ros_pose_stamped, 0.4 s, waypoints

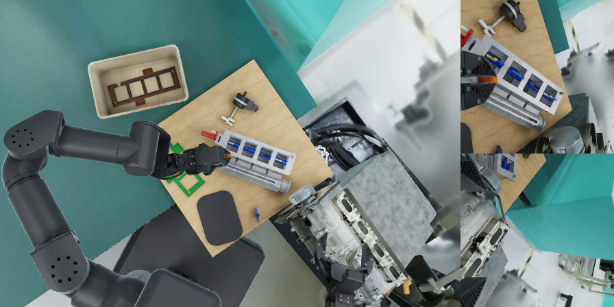R 374 -336 271, 80 19 -57, 25 -97 2, 108. L 394 74 186, 41 -47 -79, -75 -66 1, 10. Camera 356 33 1532, 4 3 -100, 50 -87 0
right_pose: {position: {x: 0.3736, y: -0.3362, z: 0.2705}, orientation: {x: -0.878, y: -0.115, z: -0.462, w: 0.048}}
right_gripper: {position: 0.1080}
left_pose: {position: {x: 0.3939, y: 0.0743, z: 0.1864}, orientation: {x: 0.863, y: -0.386, z: 0.297, w: 0.138}}
left_gripper: {position: 0.0099}

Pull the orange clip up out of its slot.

left_pose: {position: {x: 0.3803, y: 0.0565, z: 0.1759}, orientation: {x: 0.760, y: -0.562, z: 0.259, w: 0.199}}
left_gripper: {position: 0.0000}
